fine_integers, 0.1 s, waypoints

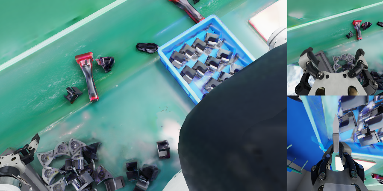R 172 -467 104, -21 1 -98, 98 -2 -21, 17. L 459 336 251, 78 -25 -58, -29 -96 2, 120. Camera 172 79 992, 24 -17 -95, -57 -82 0
17228,-46717,10384,-21237,-20889,2102,1704,45854,33584,25051,26330,-3778,13600,12020

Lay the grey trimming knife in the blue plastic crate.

15598,-48344,8623,-20765,-21155,2538,0,45854,33584,25051,26330,-3778,13600,12020
